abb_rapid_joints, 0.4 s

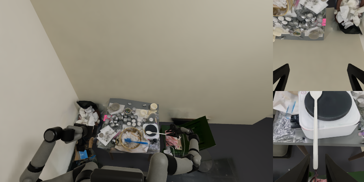R joints -21 48 -18 -53 18 -36 -90, 425 -325 70, 0 79 -61, 100 0 0, 24. L joints 51 82 116 -136 25 -68 -90, 278 241 388, 57 -4 -82, 5 100 -2, 89. Camera -68 -53 1177, 65 2 -76, 6 -100 3
T_ROB_R: MoveAbsJ [-20.9,48.0,-18.2,-53.1,17.7,-36.3,-89.8], vmax, fine, tool0;
T_ROB_R: g_MoveTo 23.5;
T_ROB_L: MoveAbsJ [51.2,82.3,116.0,-136.3,24.8,-67.8,-90.4], vmax, fine, tool0;
T_ROB_L: g_MoveTo 89.2;

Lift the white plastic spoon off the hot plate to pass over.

T_ROB_R: MoveAbsJ [-21.3,44.9,-17.3,-49.0,15.1,-38.4,-90.4], vmax, fine, tool0;
T_ROB_R: g_MoveTo 0.0;
